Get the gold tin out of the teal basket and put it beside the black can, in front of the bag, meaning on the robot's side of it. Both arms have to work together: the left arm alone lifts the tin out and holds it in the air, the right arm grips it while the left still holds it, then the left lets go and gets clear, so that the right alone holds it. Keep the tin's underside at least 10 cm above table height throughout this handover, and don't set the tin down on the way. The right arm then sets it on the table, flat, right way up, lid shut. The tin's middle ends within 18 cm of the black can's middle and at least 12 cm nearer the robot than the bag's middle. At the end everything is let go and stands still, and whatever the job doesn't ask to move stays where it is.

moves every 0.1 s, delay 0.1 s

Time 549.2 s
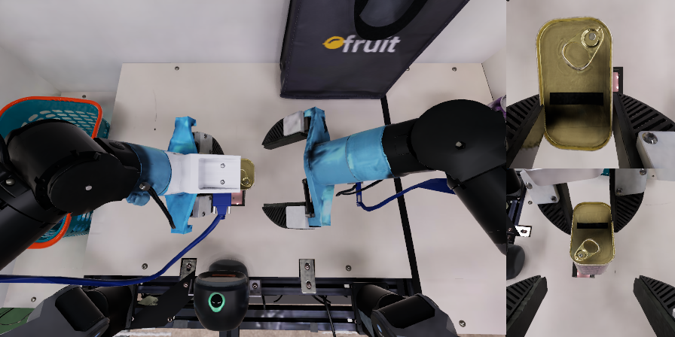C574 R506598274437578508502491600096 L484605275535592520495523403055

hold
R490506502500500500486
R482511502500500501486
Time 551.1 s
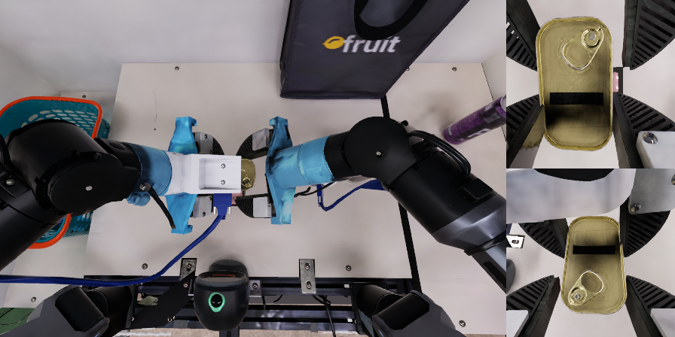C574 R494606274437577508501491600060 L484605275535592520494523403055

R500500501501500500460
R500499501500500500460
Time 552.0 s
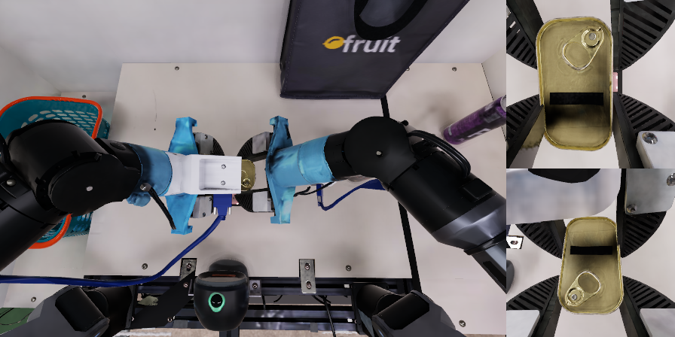C574 R494606275437577508502491600053 L484605275535592520494523403057

L500500501500499500516
R500497500 L498503498
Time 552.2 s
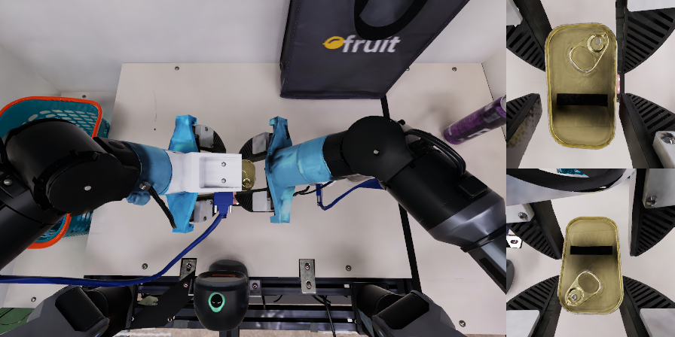C574 R494607275437577507502492600053 L485604276536591521496524403072

R500496500 L497504497
R500497500 L497504497
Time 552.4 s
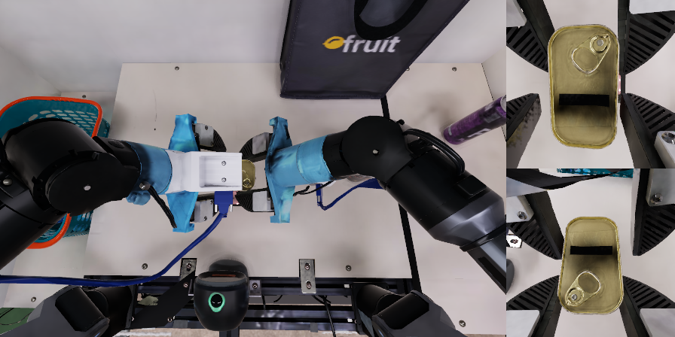C574 R494607275437578507502492600053 L485604276536591521496524403073

R500497499 L498503497
R500497499 L484498497500500501515
R500497499 L470493497502500501515
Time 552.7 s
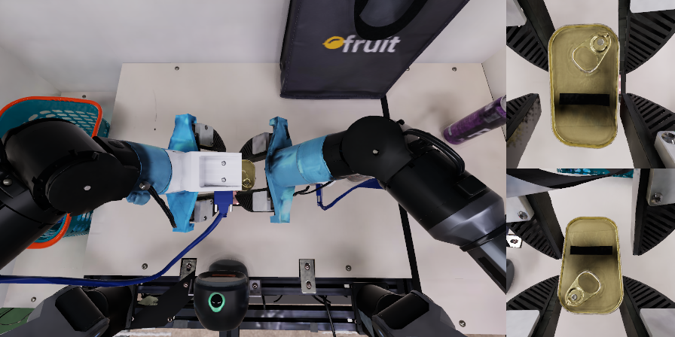C574 R494607275437578507502492600053 L485604276536591521496524403077

R500498500 L460489496503500500507
R499499500 L457487496504500499500
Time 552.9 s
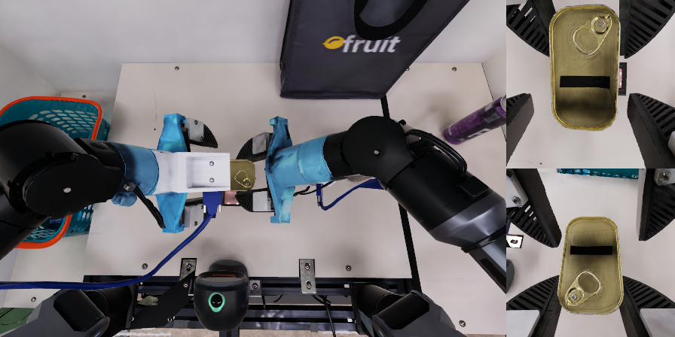C574 R494607275437577508502491600053 L479602276535591523497526403087

L459487495504500499500
R508497505501503500490 L460487494505499499500
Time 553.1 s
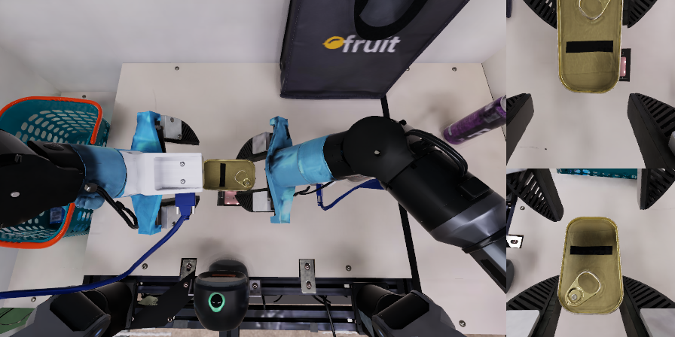C574 R494607275437577508502491600053 L472600276535590526498529404087

R516494511502505500490 L460487494506498499500
R522493514502507500490 L460487494507498499500
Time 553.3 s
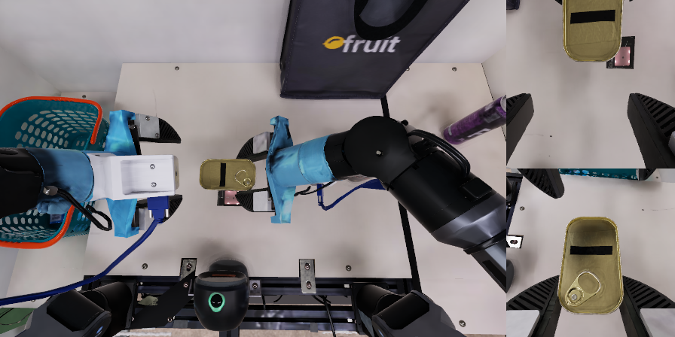C574 R495606275437577509503491600053 L465597276535588530499533405087

R530493517502510499490 L469490495507499499500
R536494519503511498490 L478493495506499500500
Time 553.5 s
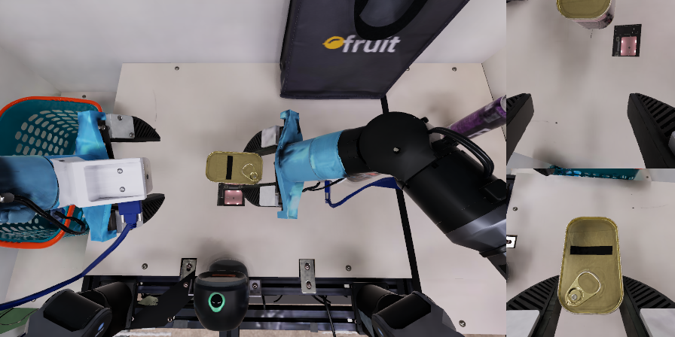C574 R498604278437576513507489599053 L458595276535587535502537407087

R539494519503512498490 L483495496505499500500
R541494518502513498490 L491497496
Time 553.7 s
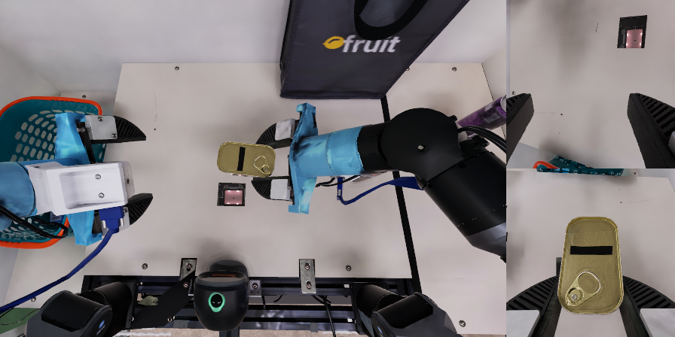C574 R506602282439576520515486598053 L453593276534585540503541409087

R542494516502513498490 L496499497
R542494514502513498490 L501501497
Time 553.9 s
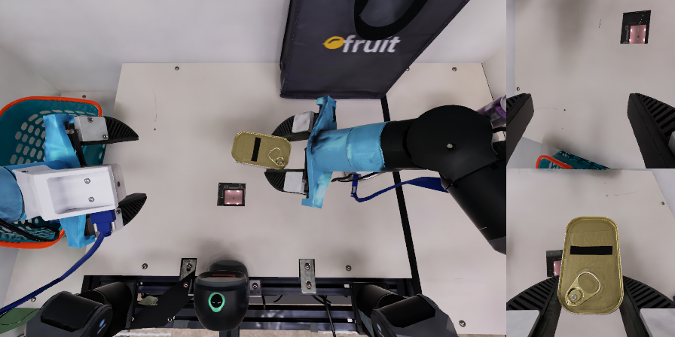C574 R511600284440576525520485597053 L452593276534585541503543410087

R543494512502514497490 L502501497
R544494510502514497490 L502501497
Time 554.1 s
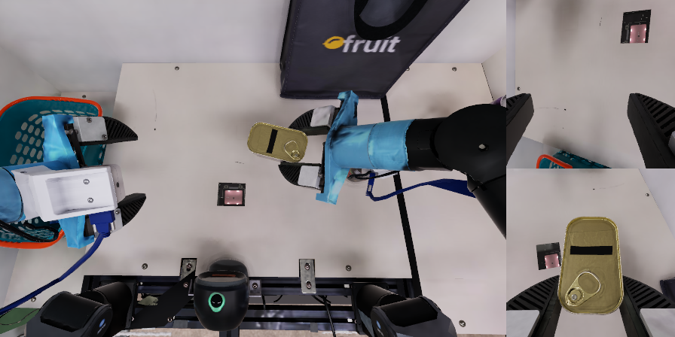C574 R517599287443576530527483595053 L452593276534585541503543410087

R544494509502514497490 L502501497
R545494506502514497490 L501501497
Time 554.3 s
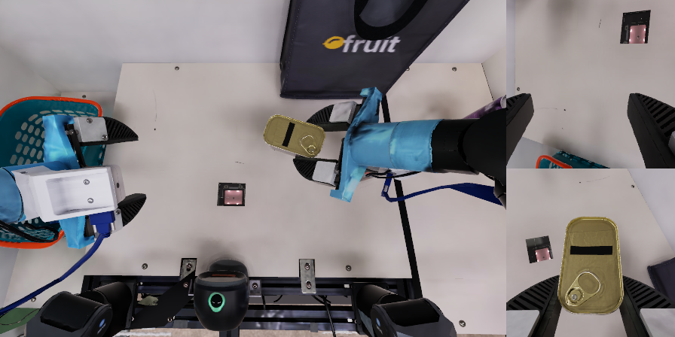C574 R526596289448576537536480591053 L452593276534585541503543410087

R545495504502515497490 L501501498
R545495503502515497490
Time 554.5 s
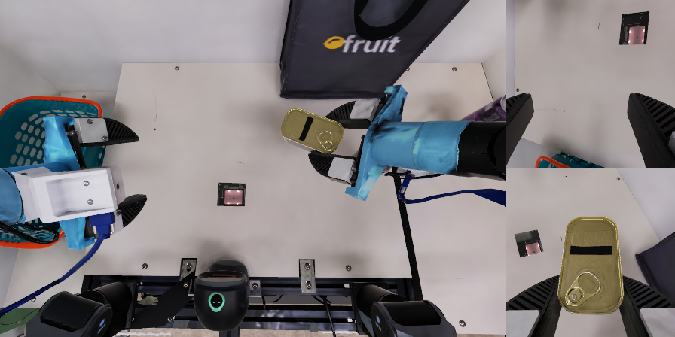C574 R533595290452576543543478588053 L452593275535584541503543410087

R546495501501516497490
R546495499501516497490
